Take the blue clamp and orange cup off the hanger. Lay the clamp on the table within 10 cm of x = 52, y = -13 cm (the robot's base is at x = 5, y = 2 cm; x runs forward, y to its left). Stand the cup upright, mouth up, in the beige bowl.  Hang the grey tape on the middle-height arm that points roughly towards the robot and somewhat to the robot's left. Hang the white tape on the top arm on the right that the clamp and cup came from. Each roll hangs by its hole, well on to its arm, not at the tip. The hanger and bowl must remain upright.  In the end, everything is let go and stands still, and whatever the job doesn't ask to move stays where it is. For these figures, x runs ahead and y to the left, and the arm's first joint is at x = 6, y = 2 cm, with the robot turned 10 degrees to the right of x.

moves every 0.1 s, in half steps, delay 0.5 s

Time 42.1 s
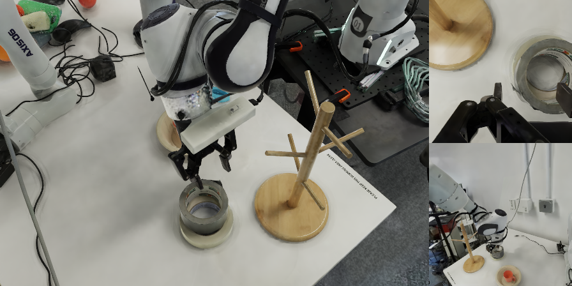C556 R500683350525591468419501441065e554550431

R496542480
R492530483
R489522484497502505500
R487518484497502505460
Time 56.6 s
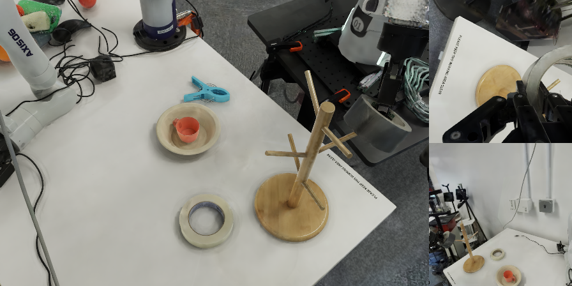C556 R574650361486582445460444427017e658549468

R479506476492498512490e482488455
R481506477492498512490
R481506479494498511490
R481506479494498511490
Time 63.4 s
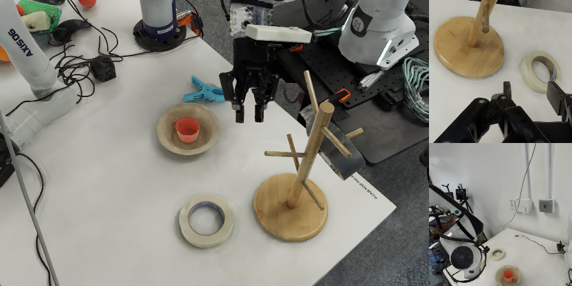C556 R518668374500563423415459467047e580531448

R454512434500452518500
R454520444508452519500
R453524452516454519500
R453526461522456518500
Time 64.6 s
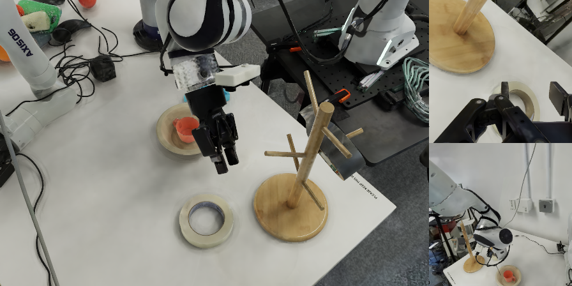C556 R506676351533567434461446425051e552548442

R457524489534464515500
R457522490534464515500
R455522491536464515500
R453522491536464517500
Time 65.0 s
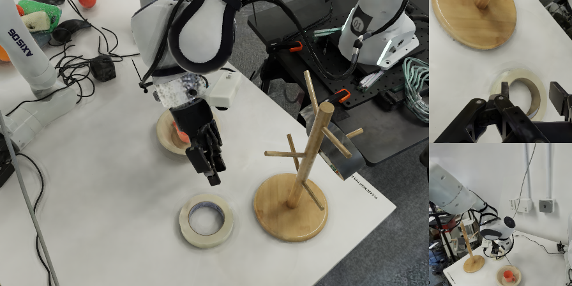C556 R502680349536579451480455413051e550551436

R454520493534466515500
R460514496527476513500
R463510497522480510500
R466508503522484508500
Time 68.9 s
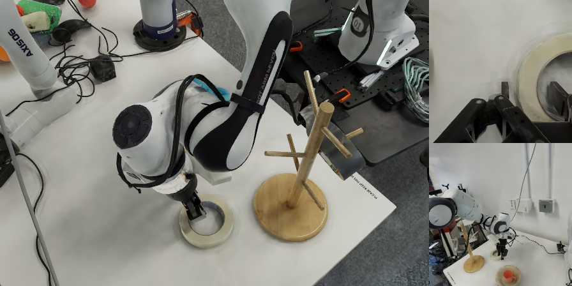C556 R490705347524597510537500407049e546576411

R505500503500500498477
R505500503500500498477
hold
hold
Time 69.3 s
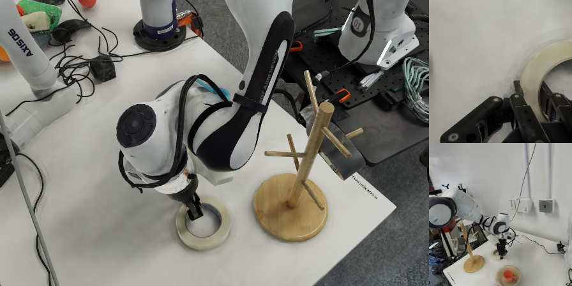C556 R490706347522597509537500407023e546575412

hold
hold
R500476500
R500452500
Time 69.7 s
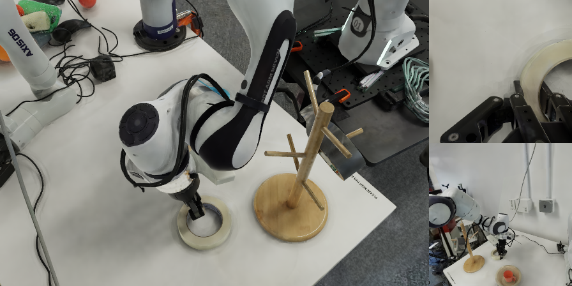C556 R491706347522597509537500407023e547574412

R498430500
R498412500
R500426502
R501446504
R503470505
R501484506
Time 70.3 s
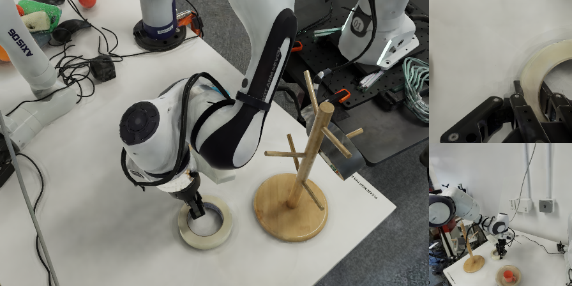C556 R491704347522597509537500407023e547573412

R501488504
R498486502
R496486501
R496488499
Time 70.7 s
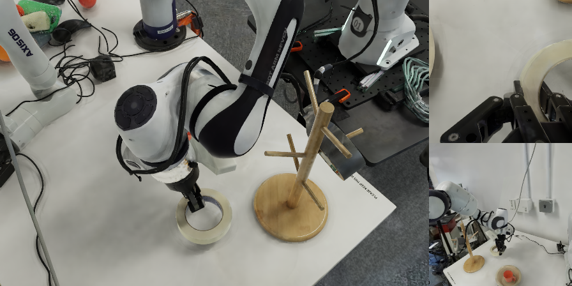C556 R491696346521597508537500407023e549569413

R495492497
R495496497
R497500496
R497502496
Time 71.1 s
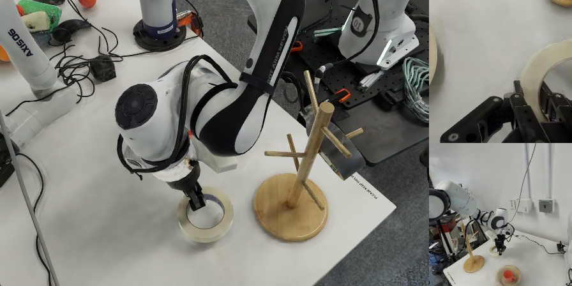C556 R491695347522597509537500407023e549568414

R497502496
R497502496
R497504496
R499504496
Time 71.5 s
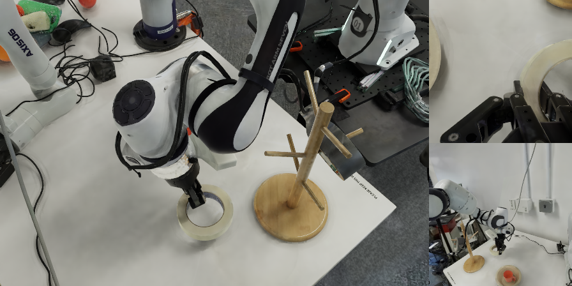C556 R491694347523597509537500407023e549567414

R499504496
R499506496
R499506496
R509484512495506495490
R520462527490512490490
R536426554485522485490
R551394579479528480490
R565370597477532476490
R560396584485524485490
R567396586485524485490
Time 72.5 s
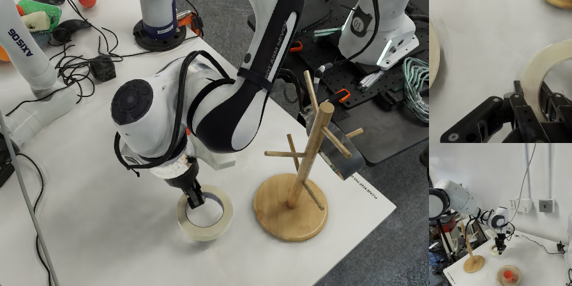C556 R491693347525597506535497406023e549566416

R577398586482528483490
R585390593479532478490
R585380603477534478490
R585376607477536478490
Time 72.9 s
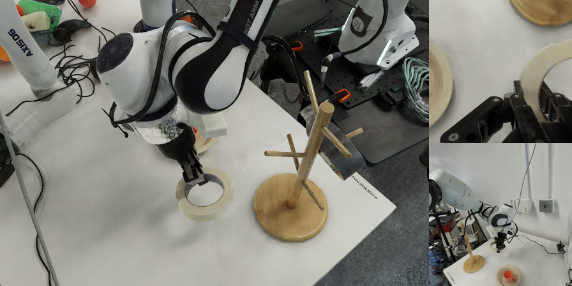C556 R494682354535593492521484404023e550558424

R568412584485526487490
R573416579485526487490
R581416575484530483490
R591408577479534480490
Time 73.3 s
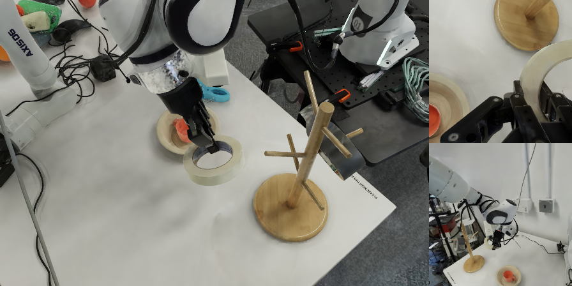C556 R501666363543587476505472404023e558546435

R595402583477536478490
R605408574475538479490
R613416564473538477490
R621440540473536477490
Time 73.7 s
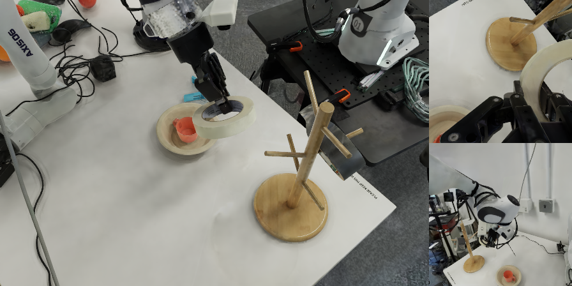C556 R508651373548578460487461409023e569536445

R621458524473534477490
R597480515482526483490
R592498501483524485490
R591506487482524483490
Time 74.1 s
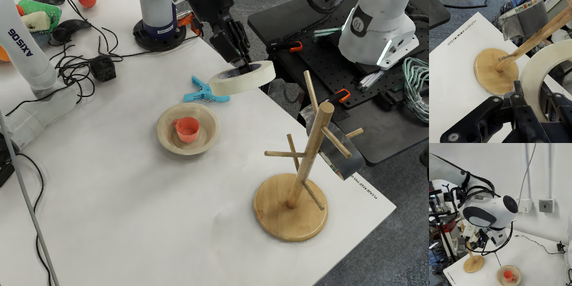C556 R520634383549562439464451421023e585530452

R582520473480518484490
R574534462481512486490
R558546453483506487490
R542554448485500489490
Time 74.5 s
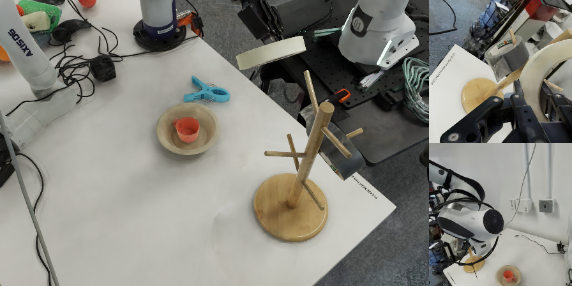C556 R533628383546548425450445434023e597528455

R527548464492500491490
R518552468494498493490
R512548469496498493490
R508544468497498495490
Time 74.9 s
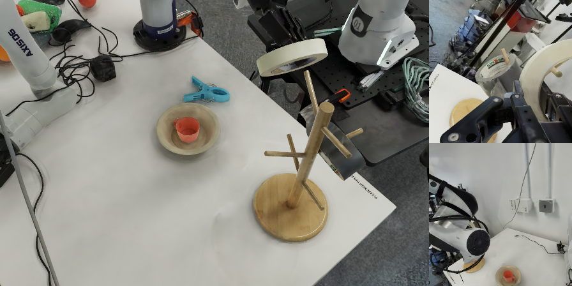C556 R541628378544535418442441444023e600527456

R507540474
R506538478501498496490
R507536482501498496490
R507534484
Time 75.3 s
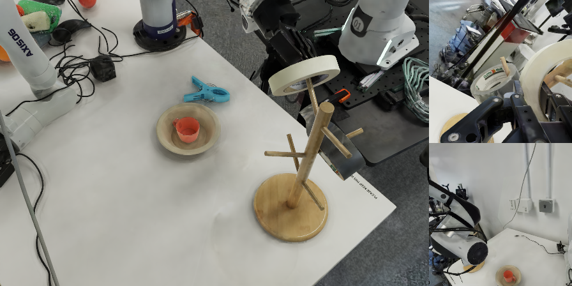C556 R546633370546526415441438448023e593528453

R507532486501500496490
R509532486
R509532486501500496490
R510530488
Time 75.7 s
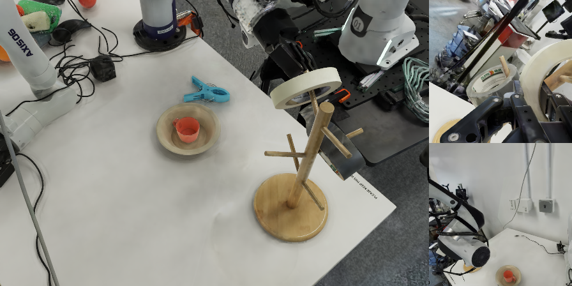C556 R546636366548523415441437450023e587529451

R509526492
R508524498505498497490
R506520501505500497490
R507520503505500497490
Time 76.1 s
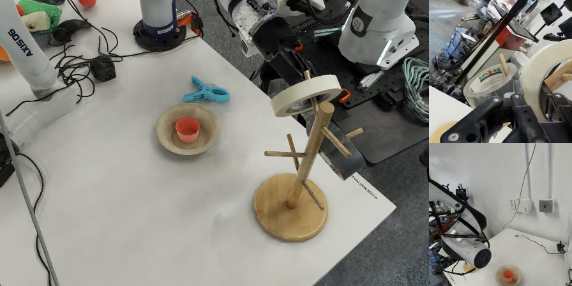C556 R547638363548520415440436451023e583530450

R509518504505500497490
R509518504507500496490
R509516504506500499490
R507514505506500499490
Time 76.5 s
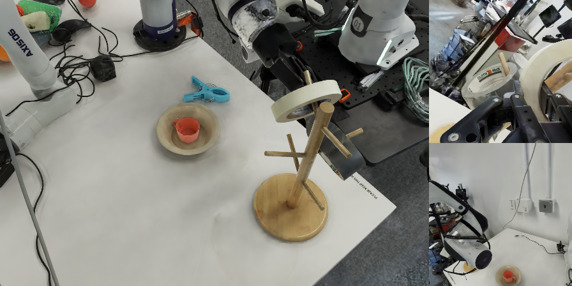C556 R547639362549519415440436452023e581531449

R507510505
R505506505
R505504505
R503500505
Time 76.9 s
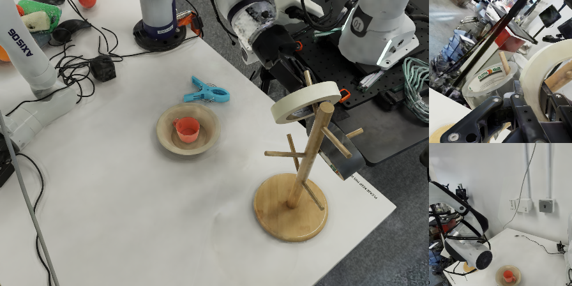C556 R547640362549519415440436451023e580531449

R503498504
R503496504
R501496504
R501496504
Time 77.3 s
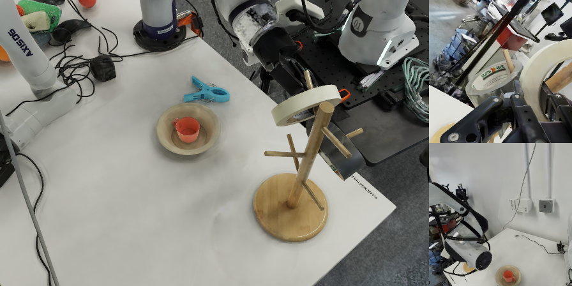C556 R547641362549520415440437451023e580532449

R500496502
R500496502
R500496502
hold
hold
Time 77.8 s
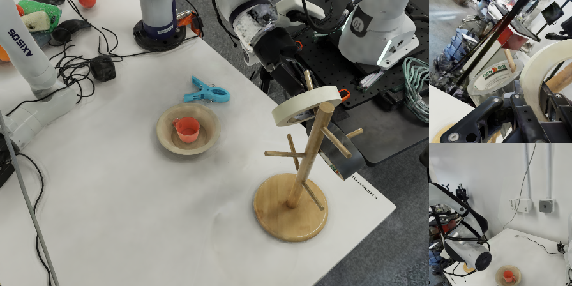C556 R548642362549520415440438450023e580532449

hold
hold
hold
hold
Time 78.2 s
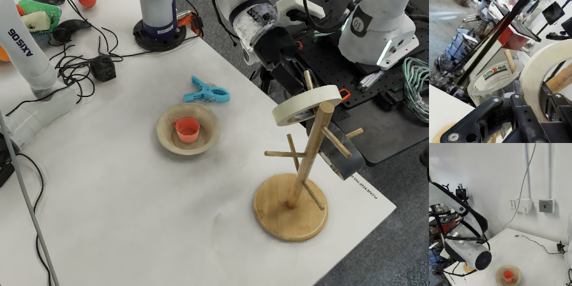C556 R548641362549521415440438450023e580531449

hold
R498500500500500500519
R498500500500500500519
R498500500500500500519
R498500500500500500512
hold
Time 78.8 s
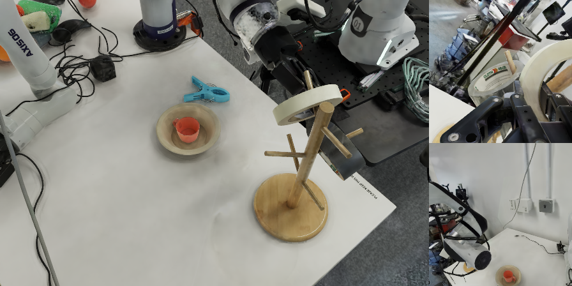C556 R548641363549521415440438450023e581531449

hold
hold
hold
hold
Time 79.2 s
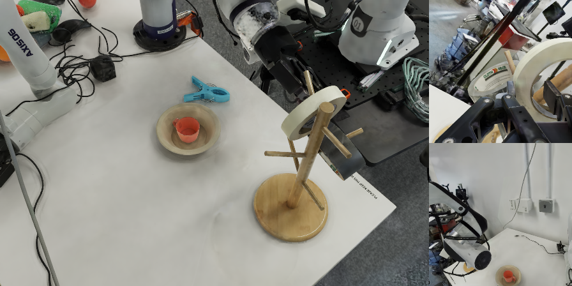C556 R548641363549521415440438450040e581531449

hold
hold
hold
R488496519
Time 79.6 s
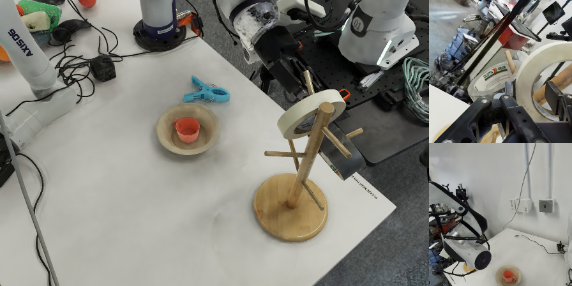C556 R548641363549521415440438450042e581531449

R478492539
R464484563
R458474574
R460468576
R467470568
R476472554
R484476542
